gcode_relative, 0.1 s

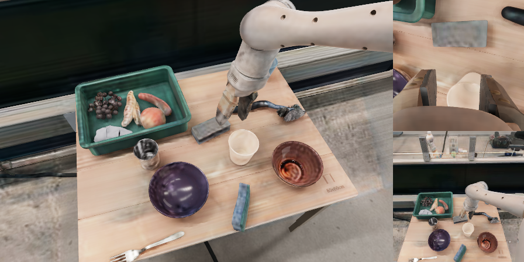R 582 -72 133, -5 24 -97, 15 -96 -24, 63. Camera 188 164 736, 53 -18 -83, -32 -95 0

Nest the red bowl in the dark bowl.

G91 G1 X-7.0 Y-11.7 Z0.2 A0.6 B0.3 C0.3 S57.0
